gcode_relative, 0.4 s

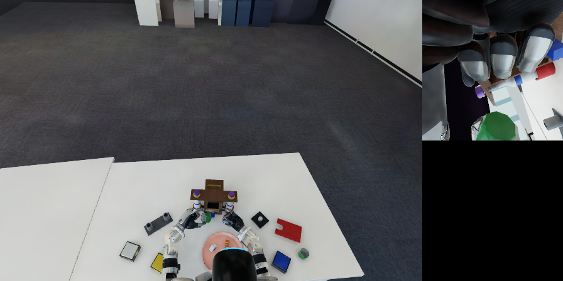R 317 -16 144, -12 88 47, -94 -25 24, 49, tips -17 -66 127, -16 -129 125, -1 -82 78, 13 -84 73, 29 -89 66. L 313 64 137, -1 -98 -18, 93 -8 37, 38, tips 19 65 135, 17 116 134, 20 80 82, 32 83 74, 44 86 63. Camera -127 66 1125, 68 -3 -73, -1 -100 3

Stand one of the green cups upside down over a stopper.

T1 G91 G1 X0.0 Y0.0 Z0.0 A0.0 B0.0 C0.0 S54.3
T2 G91 G1 X-1.3 Y-19.7 Z19.4 A-9.1 B-3.1 C-2.1 S0.0
